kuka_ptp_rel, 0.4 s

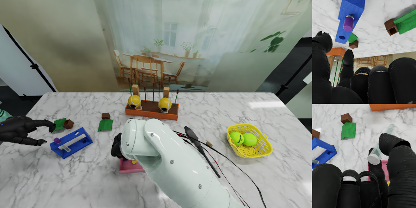R joints -69 -87 43 -95 124 -46 -77, 433 86 147, 83 -15 -54, 29 -70 65, 11, tips 11 -130 195, 5 -153 185, -10 -130 105, 7 -131 92, 23 -123 99. L joints 27 -2 10 -88 14 -22 17, 413 407 161, 0 -50 -87, 100 0 0, 35, tips -29 123 207, -33 171 192, -21 130 100, -12 126 85, 11 123 92. Camera 170 -11 611, 68 0 -74, 0 -100 0

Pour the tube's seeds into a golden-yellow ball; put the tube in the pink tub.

R: PTP_REL {A1 -12.07, A2 0.39, A3 7.51, A4 -4.90, A5 6.38, A6 1.17, A7 6.72}
R: GRIP(0.0)
L: PTP_REL {A1 0.08, A2 -1.24, A3 0.04, A4 3.47, A5 0.80, A6 -1.60, A7 0.79}
L: GRIP(35.5)
